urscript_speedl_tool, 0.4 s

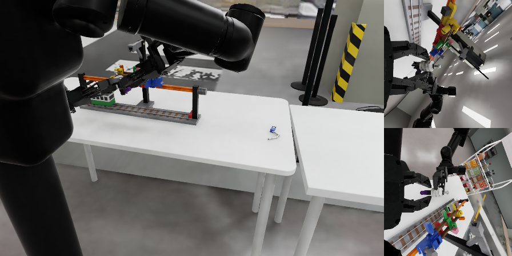R -247 373 940, -75 60 28, 53 28 80, 29. L -273 363 958, 90 -22 37, 18 -60 -78, 35. Camera 559, 0 50 86, 100 -1 0

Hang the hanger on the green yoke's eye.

speedl(in_tool([-0.002, 0.003, -0.037, 0.01, -0.23, -0.01]), a=5) # right
rq_move(165) # right
speedl(in_tool([0.001, 0.002, 0.002, 0.01, -0.07, 0.08]), a=5) # left
rq_move(255) # left
